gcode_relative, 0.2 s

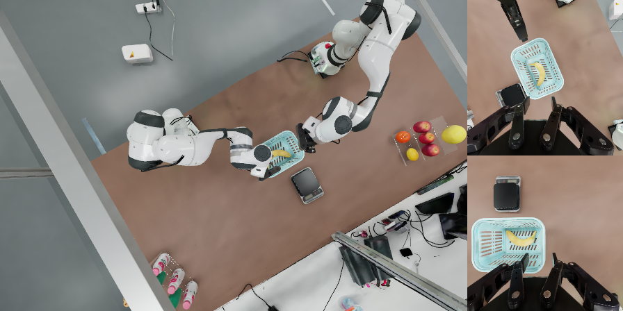R 330 -227 236, 12 6 -99, 3 -100 -6, 56. L 339 5 325, 0 -13 -99, -92 38 -5, 54. Camera 272 -402 1534, -4 5 -100, 49 87 3

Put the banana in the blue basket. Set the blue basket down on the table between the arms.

T1 G91 G1 X0.2 Y0.0 Z1.3
T2 G91 G1 X0.0 Y0.0 Z0.0 A0.0 B0.0 C0.0 S53.5
